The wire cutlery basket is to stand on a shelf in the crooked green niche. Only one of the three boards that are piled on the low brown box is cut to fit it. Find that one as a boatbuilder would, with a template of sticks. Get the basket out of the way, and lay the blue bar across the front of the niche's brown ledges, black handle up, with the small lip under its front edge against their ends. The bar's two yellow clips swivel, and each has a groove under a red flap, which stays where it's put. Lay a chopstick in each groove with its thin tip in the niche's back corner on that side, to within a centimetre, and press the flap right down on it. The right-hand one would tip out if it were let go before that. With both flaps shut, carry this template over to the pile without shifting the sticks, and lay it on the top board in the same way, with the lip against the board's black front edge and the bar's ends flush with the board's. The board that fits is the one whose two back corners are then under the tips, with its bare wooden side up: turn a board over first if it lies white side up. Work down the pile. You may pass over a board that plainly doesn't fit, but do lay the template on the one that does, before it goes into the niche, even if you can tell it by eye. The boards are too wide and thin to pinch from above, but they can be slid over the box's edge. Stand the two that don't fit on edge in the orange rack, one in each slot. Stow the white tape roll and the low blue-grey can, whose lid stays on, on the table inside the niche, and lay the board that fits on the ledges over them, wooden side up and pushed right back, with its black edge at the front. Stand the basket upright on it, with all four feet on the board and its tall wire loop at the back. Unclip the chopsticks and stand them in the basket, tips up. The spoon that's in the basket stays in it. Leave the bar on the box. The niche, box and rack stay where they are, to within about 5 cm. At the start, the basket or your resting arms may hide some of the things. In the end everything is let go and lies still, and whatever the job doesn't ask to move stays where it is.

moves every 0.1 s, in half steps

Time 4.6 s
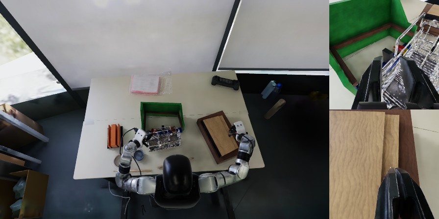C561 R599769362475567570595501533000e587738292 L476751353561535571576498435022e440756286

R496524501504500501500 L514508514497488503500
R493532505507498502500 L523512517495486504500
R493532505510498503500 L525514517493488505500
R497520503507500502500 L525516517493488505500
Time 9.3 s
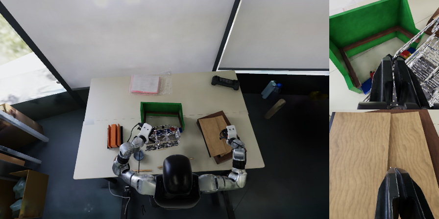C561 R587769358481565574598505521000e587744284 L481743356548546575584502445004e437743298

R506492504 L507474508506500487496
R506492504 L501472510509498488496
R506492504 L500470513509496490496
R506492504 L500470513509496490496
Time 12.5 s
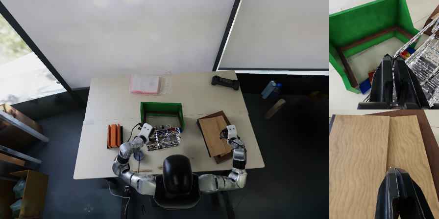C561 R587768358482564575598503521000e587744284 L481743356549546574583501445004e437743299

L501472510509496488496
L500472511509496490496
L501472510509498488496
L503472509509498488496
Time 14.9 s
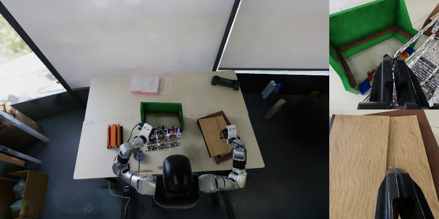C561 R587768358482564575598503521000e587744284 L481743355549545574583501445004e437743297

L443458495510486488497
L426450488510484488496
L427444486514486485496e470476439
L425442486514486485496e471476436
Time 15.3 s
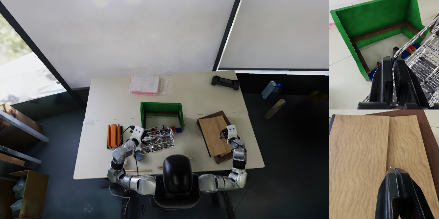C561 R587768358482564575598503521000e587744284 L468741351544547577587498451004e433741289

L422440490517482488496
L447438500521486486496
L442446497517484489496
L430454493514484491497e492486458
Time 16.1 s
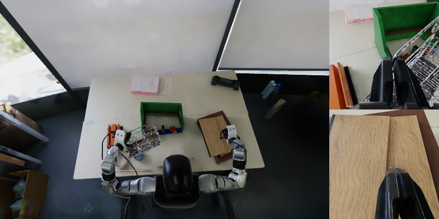C561 R587768358482564575598503521000e587744284 L446735346531542585595495468004e429737276

L418456495516474496496
L416454498516472498496e496482472
L415456499515472501496e497478473
L415448507515468501496
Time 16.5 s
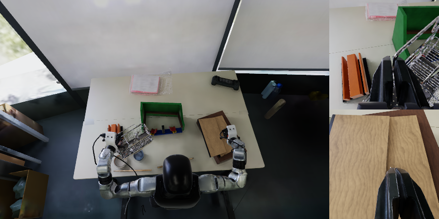C561 R587768358482564575598503521000e587744284 L433733345517542589598495483004e429735272

L416440513520466501497
L428450513516470503496
L431458520512466504496
L429456532513460506497
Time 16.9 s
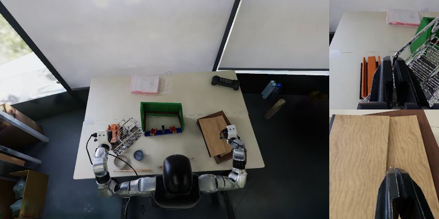C561 R587768358482564575598503521000e587744284 L420728347498540591600498503004e428732274

L433462545510454505496
L444472552510454503496
L460476559508454504497e501458527
L468480565508454504496e504450530
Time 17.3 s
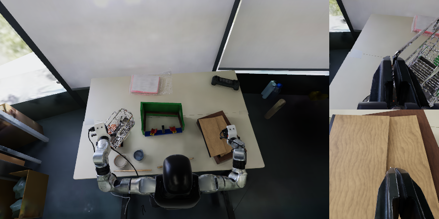C561 R587768358482564575598503521000e587744284 L412726356471540587595504530004e429727281

L481484573507454502496
L489492576508452499497
L500514570501450497496
L505530562494446500496
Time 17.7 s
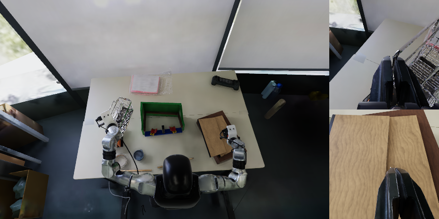C561 R587768358482564575598503521000e587744284 L415726370451539578586504551004e432724294

L518528538498450501497
L521516518504454501497
L516504503508464499497e533532544
L518494496513476495497e522530526
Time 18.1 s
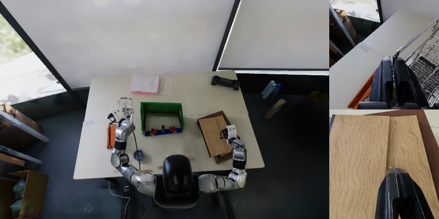C561 R587768358482564575598503521000e587744284 L421735374436543563573510568004e438730306

L510488486515482495497
L504486482516484496497
L510486488515490495497
L513486493514492493497
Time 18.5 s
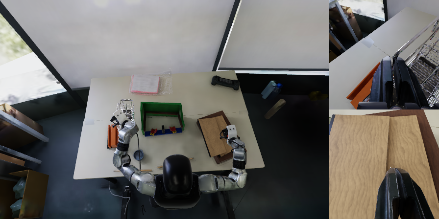C561 R587768358482564575598503521000e587744284 L423737371431542559568509573004e440735306

L511486494514492493497
L509488495514492493497
L508488493513492493497
L506488494513492493497
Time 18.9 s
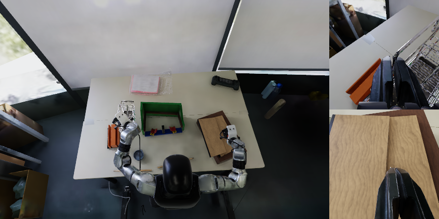C561 R587768358482564575598503521000e587744284 L424739370430542558566508574004e440737306

L505484496513494493497
L502482499513496493497
L499478503513496495497
L499480503513496495497
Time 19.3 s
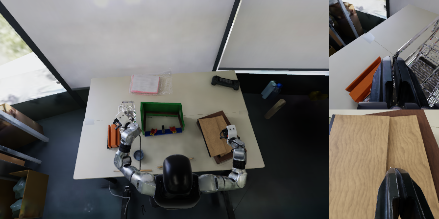C561 R587768358482564575598503521000e587744284 L425739369430542557566508575004e440737306

L497480503513496495497
L497480503511496496497
L497478503511496496497
L497478503511496496497
L497478503511496496497
L497478503511496496497
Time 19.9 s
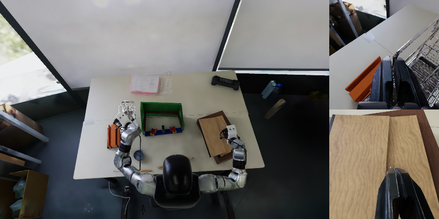C561 R587768358482564575598503521000e587744284 L425739369430542558566507575004e440738306

L497478503511496496497
L496482501511496496497
L496488501508498497497
L498492501
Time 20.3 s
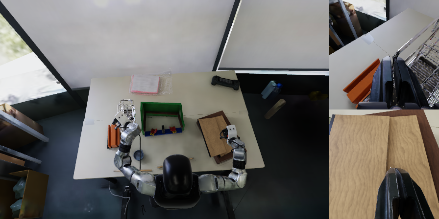C561 R587768358482564575598503521000e587744284 L425737369430541558565503576004e440737306

L500496500
L500496500e506506504
L500496500e506506504
hold
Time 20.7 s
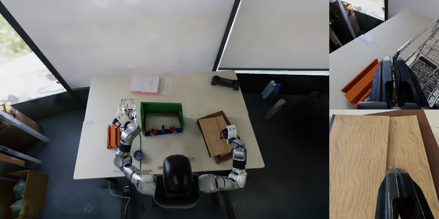C561 R587768358482564575598503521000e587744284 L425737370430541559565502576004e441738307

L497498497
hold
hold
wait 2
L500514500
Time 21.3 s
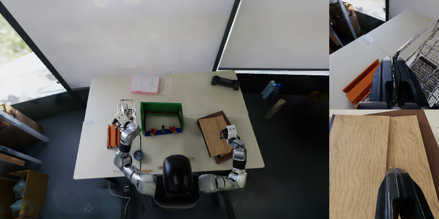C561 R587768358482564575598503521000e587744284 L425737369430541558565502576004e441739306

L500528500500498500497
L503538501
L503536501503498501497
L503538501
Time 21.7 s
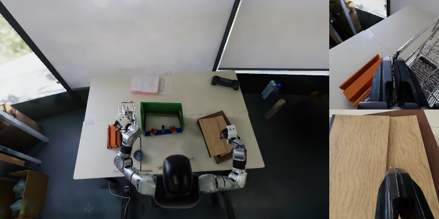C561 R587768358482564575598503521000e587744284 L425744369429541557564503577004e441742305

L503536501503496501497
L503534501
L503532501
L500530500
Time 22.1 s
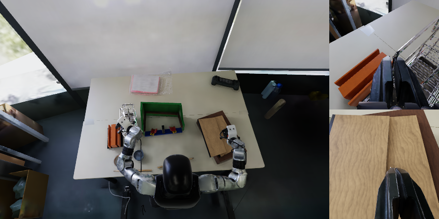C561 R587768358482564575598503521000e587744284 L425751369428541556562503578004e442746303

L501524504
L501514502
L500516500
L500520500
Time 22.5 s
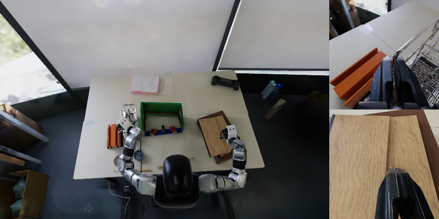C561 R587768358482564575598503521000e587744284 L425753369428540557562501578004e442747302

L502524499
L501528497
L501530497
L501534497494502502496
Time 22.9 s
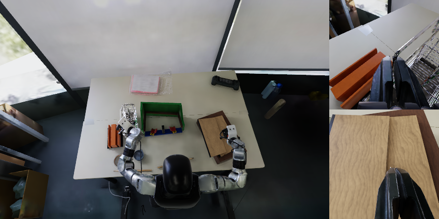C561 R587768358482564575598503521000e587744284 L425754369427538558562499579004e443748302

L503534497492502501496
L505532496491502499496e509516497
L507532495489502500496e510516499
L505532496489502498496
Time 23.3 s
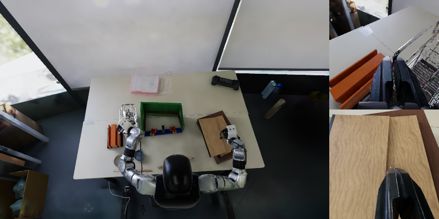C561 R587768358482564575598503521000e587744284 L424754370427536557561498579004e443750302

L507532495489504498497
L507532495489504498497
L507532495489504500497
L507532495489504500497
L507532495489504498497
L507532495489504498497
L507532495487504498497
L507532495487504498497
L507532495489502498497
L507532495489502498497
L507532495489502498517
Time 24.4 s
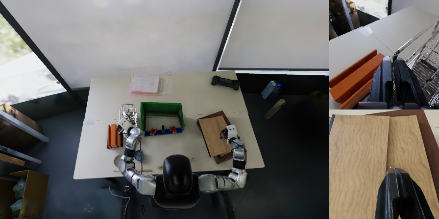C561 R587768358482564575598503521000e587744284 L425754370427536558561498579006e443750302

L507532495489504498517
L505528496489504500511
L502528495489502500500
L502526493489500500500
L502526493489500500500
L524516477489502500500
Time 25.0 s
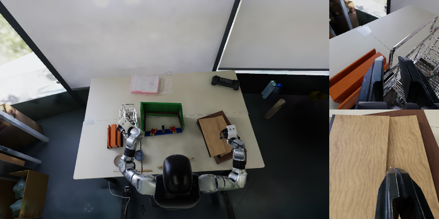C561 R587768358482564575598503521000e587744284 L425754369427537558562499579018e444750302

L545504459489502500500
L550498461493502498500
L555490470499510503500
L556480473505514507500
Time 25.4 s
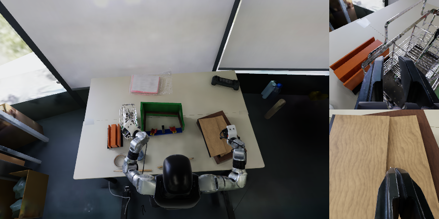C561 R587768358482564575598503521000e587744284 L436755364431540560566499575018e448755300

L549474478511520517500
L536472483516522526500
L545478495518530527506
L562482501519538523506e502520465
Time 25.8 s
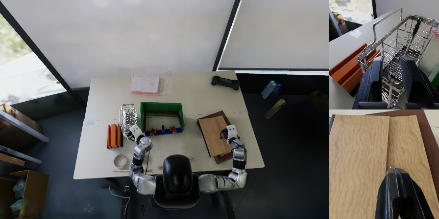C561 R587768358482564575598503521000e587744284 L443751362437526573576502565022e454762297

L565484504519540523505e501518466
L565484502519538523500
L565484502520538525500
L566486502519538523500
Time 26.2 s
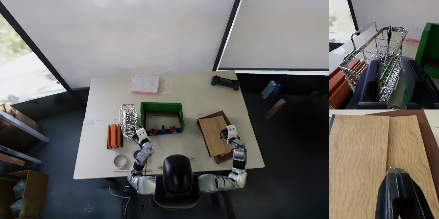C561 R587768358482564575598503521000e587744284 L453748362452509588588507547026e452764291

L568490501518538521500
L570492498518538521500
L571496496516538522500
L572496493517538524500
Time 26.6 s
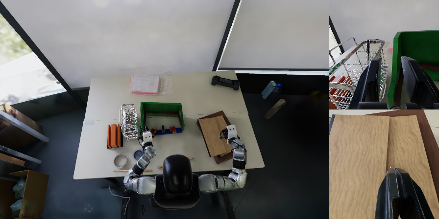C561 R587768358482564575598503521000e587744284 L464746362473494596595515528026e448763286

L575500490515536524500
L574506488516534526500
L575514484514532527500
L578518481513532529500
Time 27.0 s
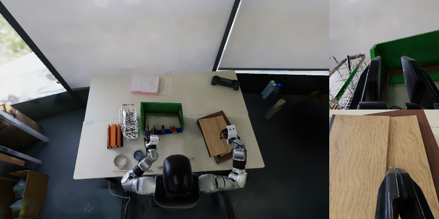C561 R587768358482564575598503521000e587744284 L477746361495481598595528511026e446762285

L580522475511530532500
L584526472511528532500
L558520479507520521500
L558524479507518521500
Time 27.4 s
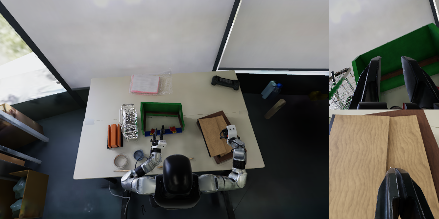C561 R587768358482564575598503521000e587744284 L489749357513475596590544500026e446761286

L567528474507518525500
L560526477506516523500
L561528474507516525500
L568532471508518529500
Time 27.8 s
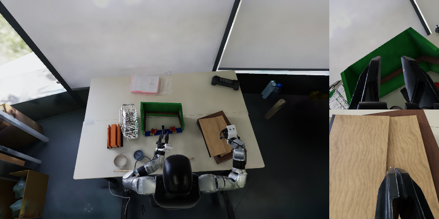C561 R587768358482564575598503521000e587744284 L499752354526472592582556494026e448762288

L561528474505516526500
L563530473505516526500
L568532469506518528500
L558528473506516523500
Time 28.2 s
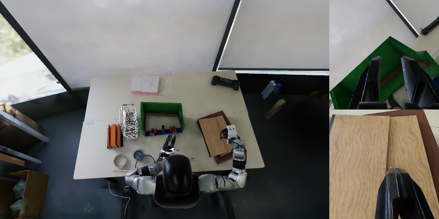C561 R587768358482564575598503521000e587744284 L510756350539472588572569490026e451763291

L560530472507516525500
L568532471508520529500
L558528473507516525500
L558532471505516526500e524512502
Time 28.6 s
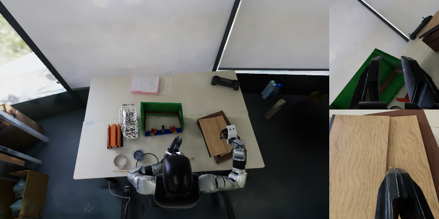C561 R587768358482564575598503521000e587744284 L520760346552475582559580487026e454764294

L568532469506518528500e529512504
L558526473506516523500
L559528475508518527500
L566532472511520530500
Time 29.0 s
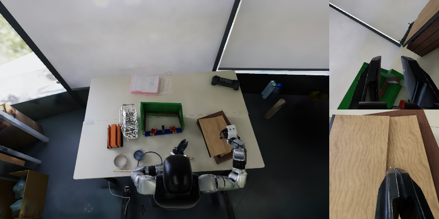C561 R587768358482564575598503521000e587744284 L531764342563479575545588486026e459765296

L551524477508516523500
L548528481508518523500
L555530482509522526500
L563532486513528531500
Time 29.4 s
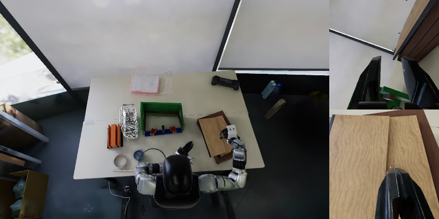C561 R587768358482564575598503521000e587744284 L540767340574485565529595489026e463763301

L555532489513528529500
L535524492507520521500
L528522496506520517500
L528518501508522516500
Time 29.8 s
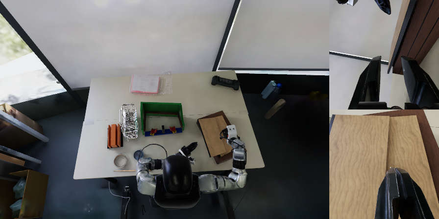C561 R587768358482564575598503521000e587744284 L547771340584492554514599493026e466760306

L527518503508522516500
L516516498501514510500
L515514499501510508500
L515510501501512508500
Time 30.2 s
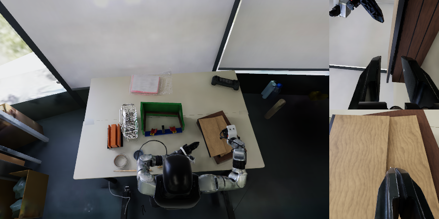C561 R587768358482564575598503521000e587744284 L550773341589496545506600497026e467757310

L516510503503512509500
L516512503503512509500
L516512503503512509500
L511510502501510508500
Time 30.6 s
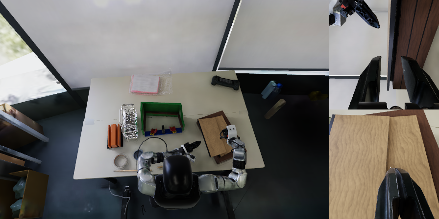C561 R587768358482564575598503521000e587744284 L552774342592500539500600500026e469755312

L506508500499506504500
L506504498
L504502499
L504500499
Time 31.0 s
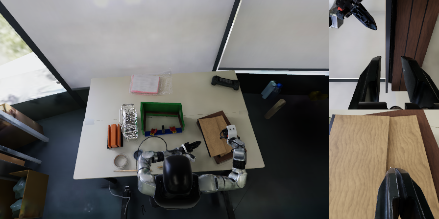C561 R587768358482564575598503521000e587744284 L552775342593501537499600500026e470755313

hold
hold
L504498499
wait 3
L517498507
L530496513
L524498513
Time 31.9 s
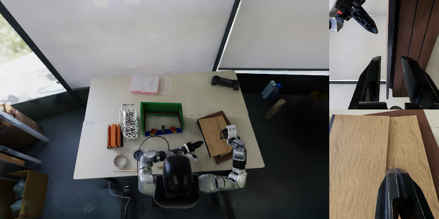C561 R587768358482564575598503521000e587744284 L556774343593501536499600500026e473754314

L517498517
L519498517
L522496515
L513498512
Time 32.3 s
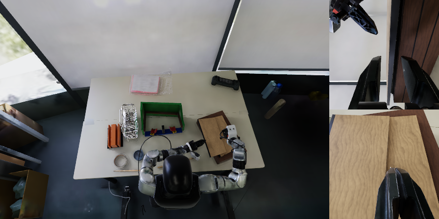C561 R587768358482564575598503521000e587744284 L560774345593501536499600500026e477754314

L510498511
L512498510
L514498510499498498500
L512498510
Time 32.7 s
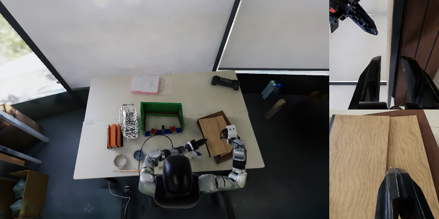C561 R587768358482564575598503521000e587744284 L562774346593501537499600500026e480753314

L512498510
L510498509
L505498507499500498474
L501498504499500498474
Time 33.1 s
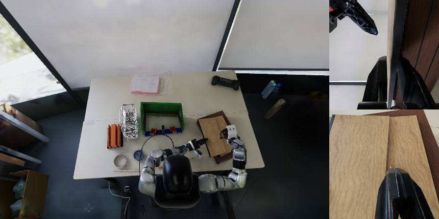C561 R587768358482564575598503521000e587744284 L563774347593500537500600500009e483753314

L501498502499500498488
L501500502500498500494
L501500502500498500494
L501500502500500500494
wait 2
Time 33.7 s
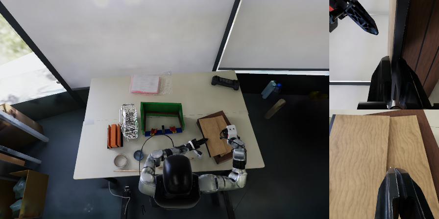C561 R587768358482564575598503521000e587744284 L563774347593500537500600500006e482753314

hold
hold
R525504517497502499500 L490486495
R550508533497504497500 L478472491
R562512537494506496500 L476464485
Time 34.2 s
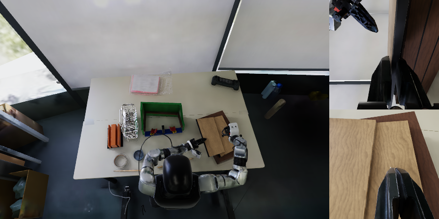C561 R592767362484564575598503519000e587742288 L560772348593502538498600500006e478752315

R565520532492506496500 L469448485501496496494
R566522531492506496500 L460436489502492493494
R569522533494506496500 L451430494503488490494
R548522515494504496500 L455424499505486490494
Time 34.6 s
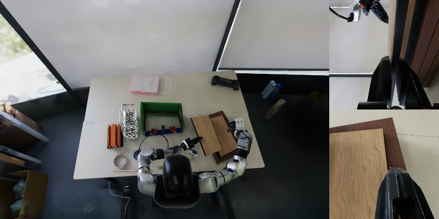C561 R602768370487565575599502516000e586737297 L552764347590501543499600499006e468751316

R525522499492502496500 L456420503505484490494
R502514495495498498500 L455418510506482492494
R498504501 L469438507506488492494
R494500502 L469438507506488492494
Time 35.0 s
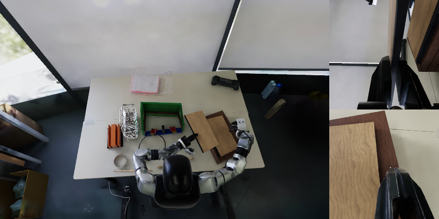C561 R605771369488567574599501515000e585737299 L545754348586498551502600500006e461748315

R496500501 L463430509507484491494
R496500501 L452418513507480491494
R496500501 L467436510508486493494
R496500501 L463436509507486491494
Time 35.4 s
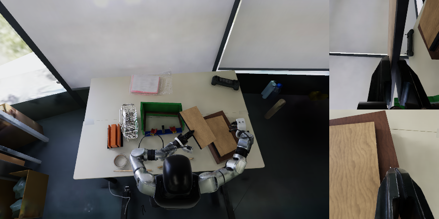C561 R604771369488567574599501515000e585737299 L538744350581496559504600501006e457746315

R496500501 L457432511505484490494
R497500503 L446422515506482487494
L443424512503484484494
L436430512501484480494
